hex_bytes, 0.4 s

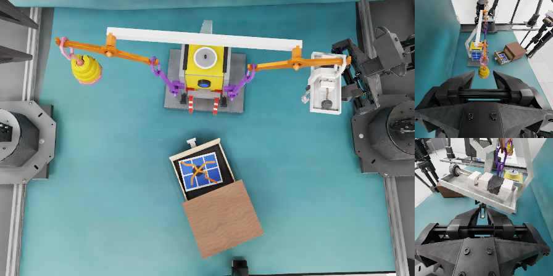R 230 627 226, -90 34 -28, -31 -2 95, 17. L -295 469 258, 86 51 -4, -4 -2 -100, 49. Camera 778, 0 98 20, 100 0 0

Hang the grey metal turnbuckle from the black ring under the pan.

7DF801814800800800FAE800800800800800800355
